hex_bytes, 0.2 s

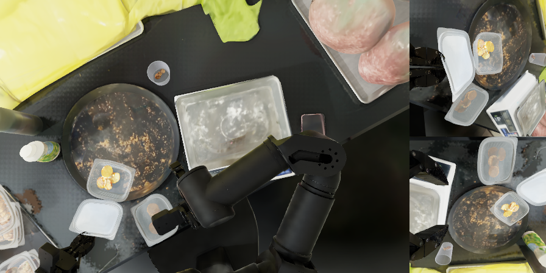R -75 1183 -64, -32 91 27, -40 -39 83, 80. L -363 1292 -251, 44 75 50, 88 -24 -42, 0. Camera 1396, 0 100 5, 100 0 0

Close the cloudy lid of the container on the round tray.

8008008008008008003E69DD8047E37727B17DEFF6
